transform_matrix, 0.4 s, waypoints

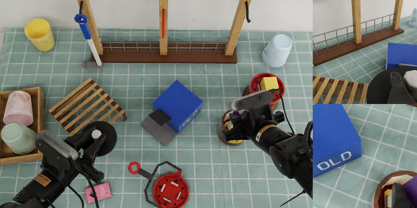R 305 -188 123, 64 20 -74, 34 -94 4, 30. L 220 144 200, 79 -55 -26, -57 -82 0, 21. Camera -4 -1 862, 41 2 -91, 2 -100 -2
right matrix: 0.685 0.343 0.643 0.305 0.279 -0.938 0.204 -0.188 0.673 0.040 -0.739 0.123; gripper: 0.030
left matrix: 0.219 -0.568 0.793 0.220 -0.149 -0.823 -0.548 0.144 0.964 0.002 -0.265 0.200; gripper: 0.021

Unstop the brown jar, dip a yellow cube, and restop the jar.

right matrix: 0.700 0.339 0.628 0.303 0.281 -0.940 0.194 -0.189 0.656 0.040 -0.753 0.166; gripper: 0.022
left matrix: 0.219 -0.568 0.794 0.220 -0.148 -0.823 -0.548 0.144 0.964 0.003 -0.265 0.201; gripper: 0.009
